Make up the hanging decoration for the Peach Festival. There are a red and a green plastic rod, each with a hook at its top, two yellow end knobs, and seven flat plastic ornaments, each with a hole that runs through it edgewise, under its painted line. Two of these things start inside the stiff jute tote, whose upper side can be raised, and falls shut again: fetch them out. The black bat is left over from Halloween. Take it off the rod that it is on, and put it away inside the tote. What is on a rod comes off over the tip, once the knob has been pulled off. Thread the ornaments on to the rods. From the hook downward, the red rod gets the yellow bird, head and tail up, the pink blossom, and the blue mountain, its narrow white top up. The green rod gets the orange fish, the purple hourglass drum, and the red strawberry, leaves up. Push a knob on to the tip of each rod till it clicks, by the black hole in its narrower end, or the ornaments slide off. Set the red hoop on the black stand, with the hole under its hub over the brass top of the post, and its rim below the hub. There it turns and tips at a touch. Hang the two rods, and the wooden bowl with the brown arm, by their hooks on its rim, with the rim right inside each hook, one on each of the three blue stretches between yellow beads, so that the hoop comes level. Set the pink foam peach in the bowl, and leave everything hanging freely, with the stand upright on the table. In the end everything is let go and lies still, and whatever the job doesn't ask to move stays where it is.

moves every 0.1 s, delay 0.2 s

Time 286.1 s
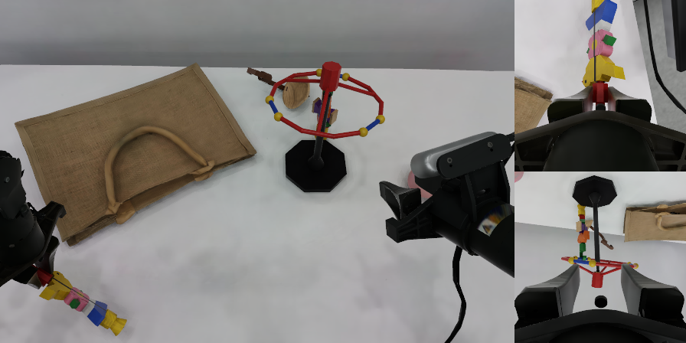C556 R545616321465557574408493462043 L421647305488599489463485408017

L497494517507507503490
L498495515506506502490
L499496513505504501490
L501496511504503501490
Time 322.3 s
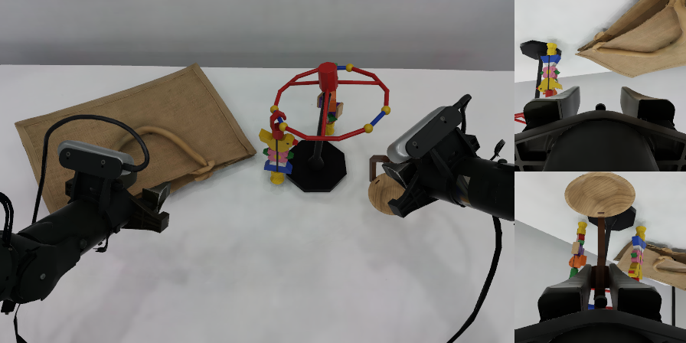C556 R549630338461567564422514438018 L462631333535557574409501542049

R499491514502494512490
R495497511501496506490
R494501508501497501490
R494503508
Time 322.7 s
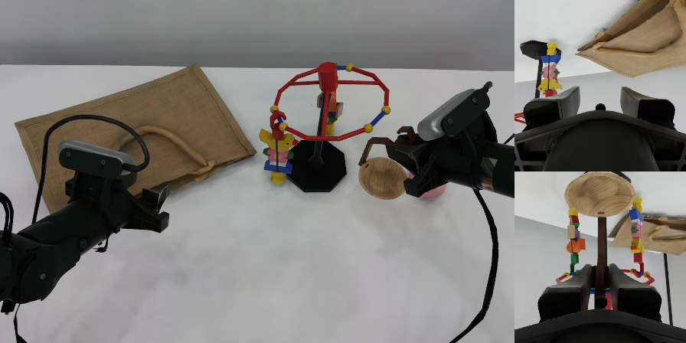C556 R550627343444555562424496435018 L462631333535557574409501542049

R493502508502498500490
R493501508
R494500506
R495499503
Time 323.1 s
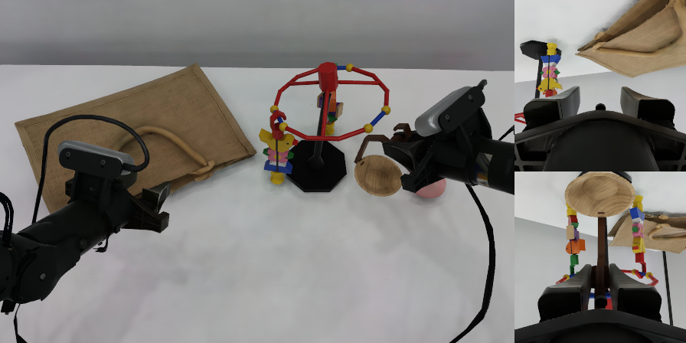C556 R549628346442553562425494435018 L462631333535557574409501542049

R496498502
R496498501
R496498502
R496498502
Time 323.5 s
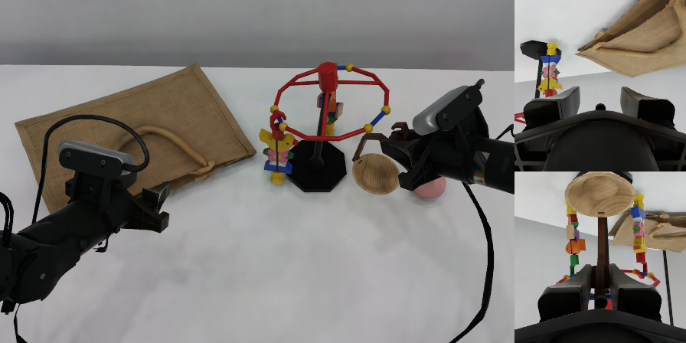C556 R549629347442553562425494435018 L462631333535557574409501542049

R497499501
hold
hold
hold
hold
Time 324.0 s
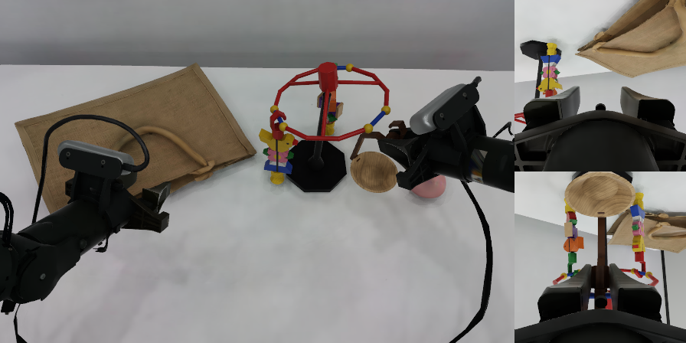C556 R548628347441553562426495433018 L462631333535557574409501542049

hold
R498500503499502498490
R496499505499503497490
R494499508499503497490
R495499509499503499490
R495500510499503500490
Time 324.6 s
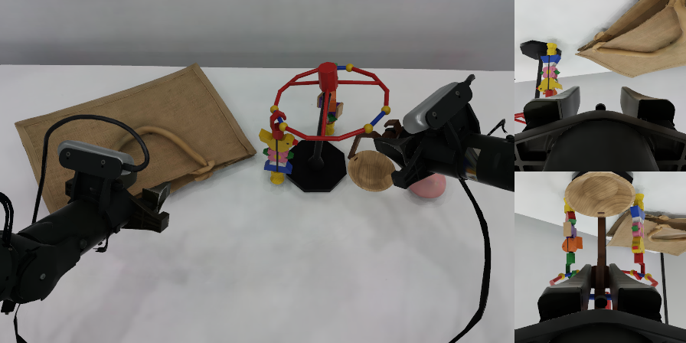C556 R547628348442554561426497433018 L462631333535557574409501542049

R495501509498503500490
R495503509498503500490
R495504509
R497507507
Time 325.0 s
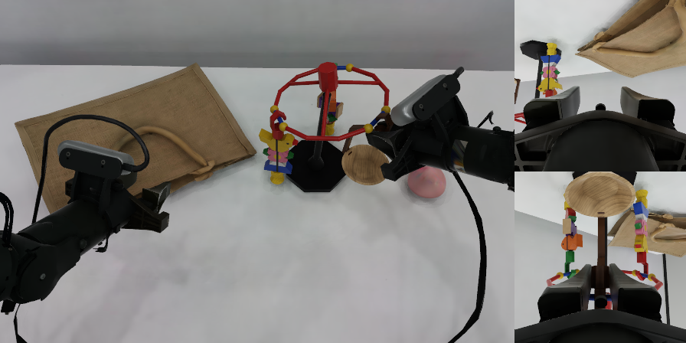C556 R544628351444555562425498433018 L462631333535557574409501542049

R499509505
R500508504500501500490
R501508503500500499490
R501508502
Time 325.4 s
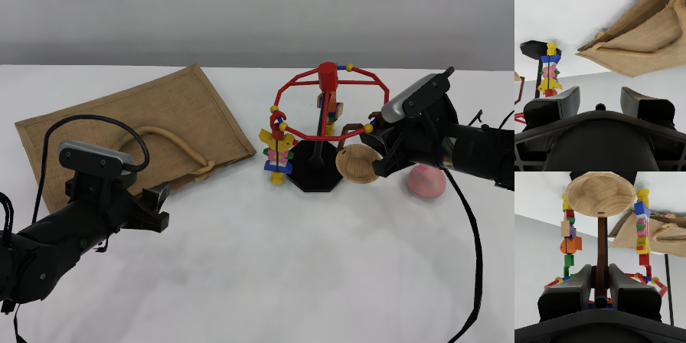C556 R542630353444555562424497435018 L462631333535557574409501542049

R500508502
R500506501
R500503501
hold
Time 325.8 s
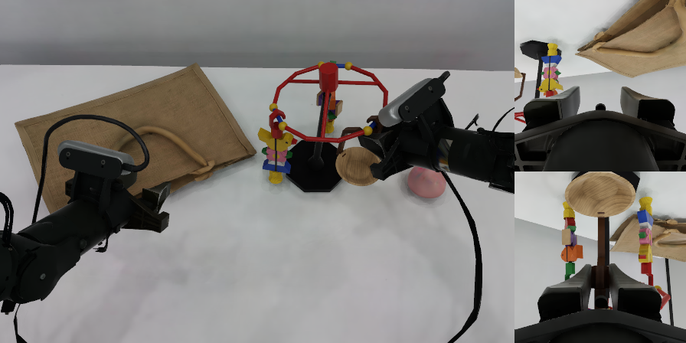C556 R542633353445556562424498435018 L462631333535557574409501542049

hold
hold
hold
hold
